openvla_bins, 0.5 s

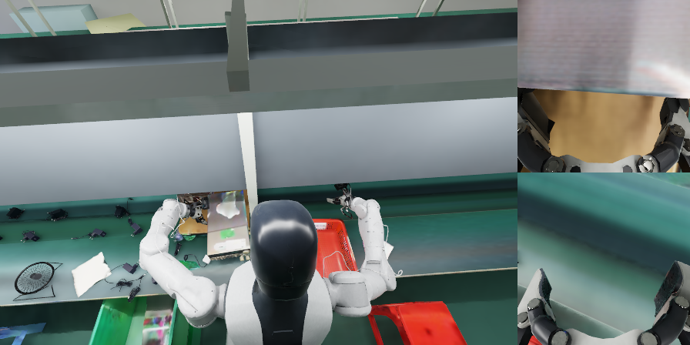R 474 143 1272, -34 -19 92, 90 -34 26, 120. L -307 256 1263, 67 24 70, 22 84 -50, 120. Camera 1258, -3 -62 -79

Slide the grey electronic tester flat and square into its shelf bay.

128 128 128 128 128 128 255 138 124 130 129 135 136 255
